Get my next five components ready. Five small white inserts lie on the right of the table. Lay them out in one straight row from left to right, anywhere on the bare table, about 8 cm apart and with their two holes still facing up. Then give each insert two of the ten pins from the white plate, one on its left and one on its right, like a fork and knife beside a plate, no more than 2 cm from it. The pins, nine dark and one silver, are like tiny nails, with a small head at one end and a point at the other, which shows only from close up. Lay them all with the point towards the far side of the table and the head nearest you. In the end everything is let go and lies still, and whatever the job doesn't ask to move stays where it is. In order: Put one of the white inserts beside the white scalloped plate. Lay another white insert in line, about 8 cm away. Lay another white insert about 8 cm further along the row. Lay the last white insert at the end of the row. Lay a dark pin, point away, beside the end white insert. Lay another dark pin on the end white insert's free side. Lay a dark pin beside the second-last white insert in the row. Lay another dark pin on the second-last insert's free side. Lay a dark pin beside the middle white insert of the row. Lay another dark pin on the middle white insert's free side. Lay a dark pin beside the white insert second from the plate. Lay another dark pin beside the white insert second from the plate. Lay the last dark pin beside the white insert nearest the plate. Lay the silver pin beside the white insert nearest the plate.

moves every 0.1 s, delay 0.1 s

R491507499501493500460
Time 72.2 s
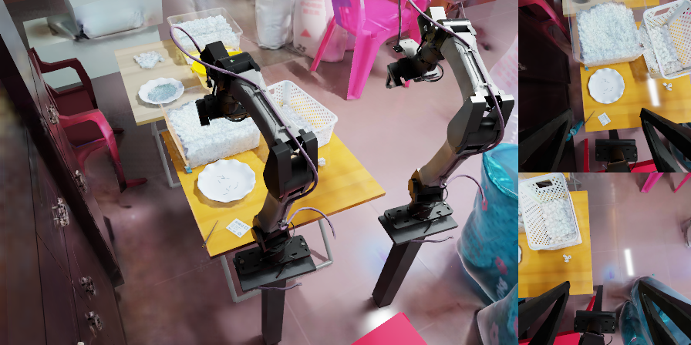C546 R607670505483588545594500535090 L478670463484588545595501531090

R483514497502485501460
R473523495503480502463
R465525494505477503483
R468516496506481503492
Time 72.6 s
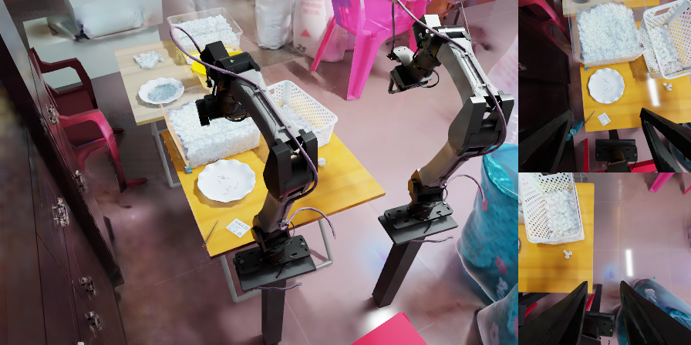C546 R603677504479588542589500545038 L478670463484588545595501531090

R468515499506482504500
R467516500507483504500
R465522498505483504500
R463524496505482505500
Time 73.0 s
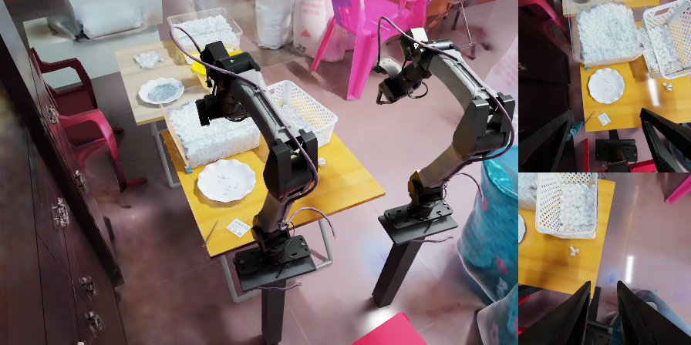C546 R594685502471587539580500560034 L478670463484588545595501531090

R463523498506482505500
R464523498506483506500
R464523498506483506500
R464524499506482506500
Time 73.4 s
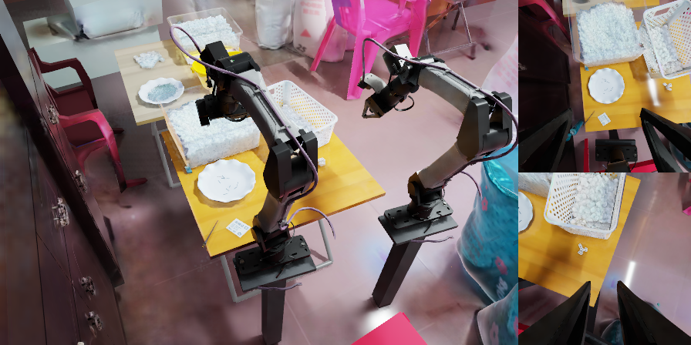C546 R584696500463586534570501572034 L478670463484588545595501531090

R464525499506482506500
R464528499505482506500
R464530499504482506500
R465530499504482506500
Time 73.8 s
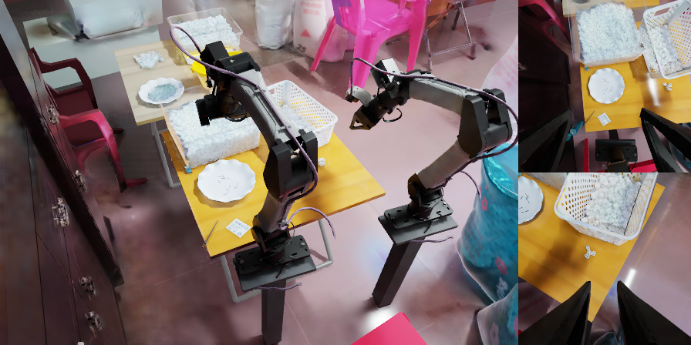C546 R576706499456584530557501582034 L478670463484588545595501531090

R466531499504481506500
R467532498504481507500
R469530498504481507500
R473527498504481507500
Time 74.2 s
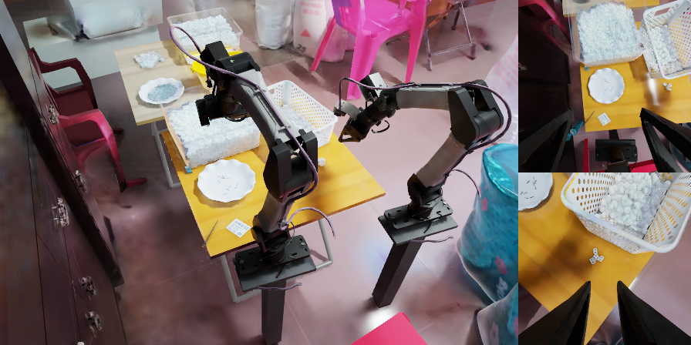C546 R568719498450583523544502590034 L478670463484588545595501531090

R477523499504482507500
R481519499504483507500
R484516497503485506500
R487513496502486506500
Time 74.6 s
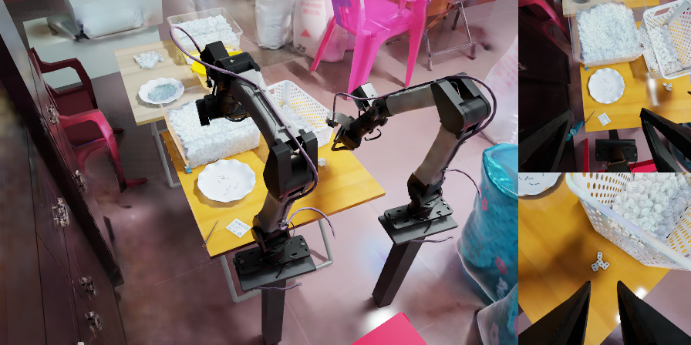C546 R563728498444581517531501595034 L478670463484588545595501531090

R490511496501488505500
R492510495500489505500
R494510494500489504500
R495510494499490504500
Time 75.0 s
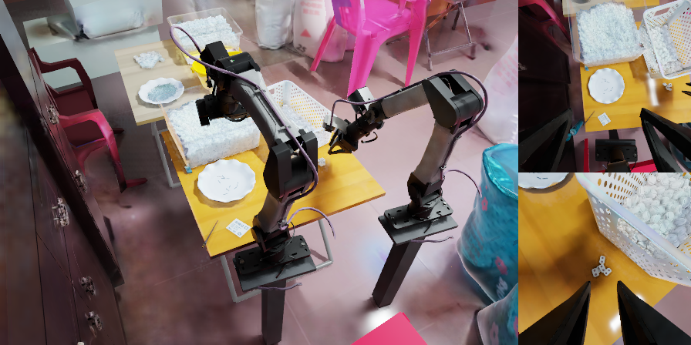C546 R560731498441579513521499598034 L478670463484588545595501531090

R497511494499491503500
R497511494498491503500
R497507494498493503500
R498504494498495503500
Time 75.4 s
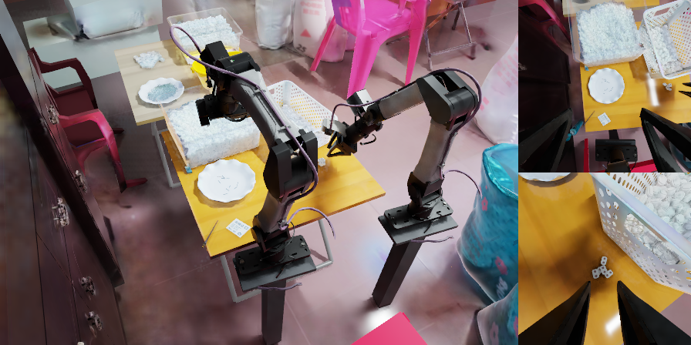C546 R560734498439579510514499599034 L478670463484588545595501531090

R498501495498496503500
R498500495498497503500
R498501495498498503500
R499501495497498502500
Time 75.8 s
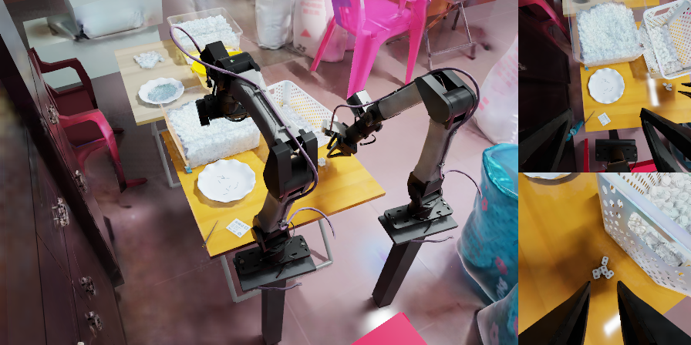C546 R559734498438578509512498599034 L478670463484588545595501531090

R499501496498498502500
R500502496
R500502497
R501502497
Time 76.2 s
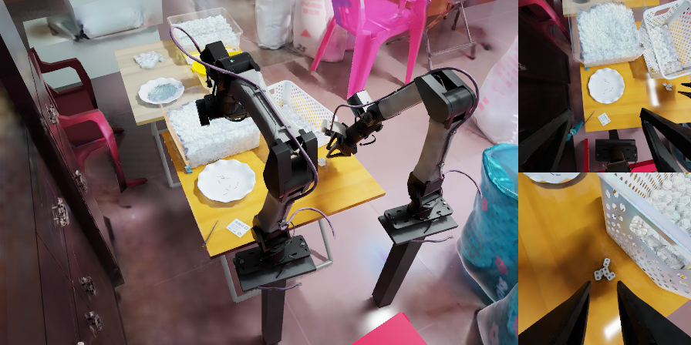C546 R559734497437577507510500599034 L478670463484588545595501531090

R501502498
hold
hold
hold
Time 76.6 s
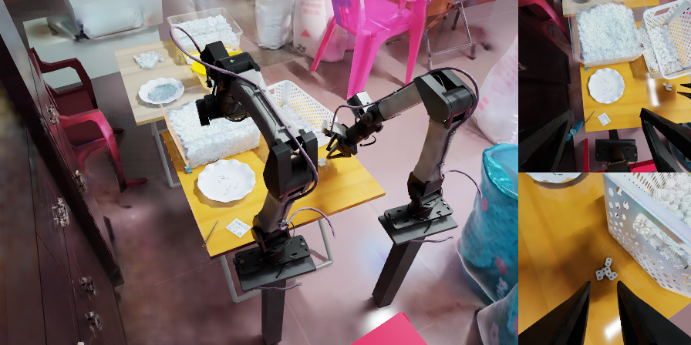C546 R559735497436577506510501600034 L478670463484588545595501531090

hold
R499500500499508499500
R497500499499515498500
R497500501500522497500
R494494505502526497500
R494490512504529498500
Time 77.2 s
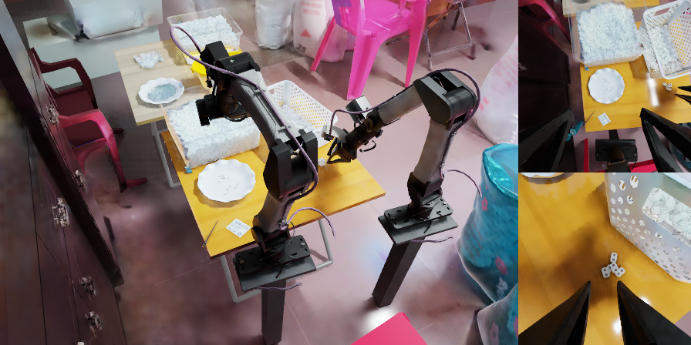C546 R559738493440580509521505598034 L478670463484588545595501531090

R495489515505531499500
R496490515504532499500
R497490514504532499500
R496489515504533499500
